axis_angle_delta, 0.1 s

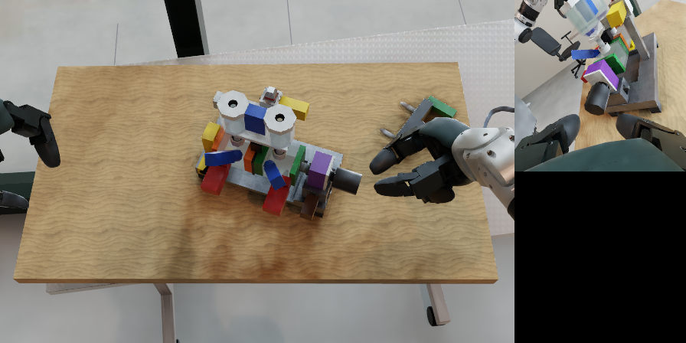R 326 -126 167, -18 93 -31, 82 -3 -57, 37, tips -27 55 125, -25 98 122, -53 37 50. L 281 262 249, -34 -59 -74, 92 -36 -14, 48, tips 21 51 121, 23 107 118, 49 35 47. Camera 1 3 803, 46 3 -89, 1 -100 -3

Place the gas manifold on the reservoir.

right position: 1.2 -1.1 -0.2; rotation: -0.64 -0.59 0.49 19.4; gripper: 3.4; thumb: 0.0 0.0 0.0; index: 0.0 0.0 0.0; middle: 0.0 0.0 0.0
left position: 0.0 0.0 0.0; rotation: -0.37 -0.93 -0.07 0.1; gripper: 5.4; index: 0.0 -0.1 0.0; middle: 0.0 0.0 0.0
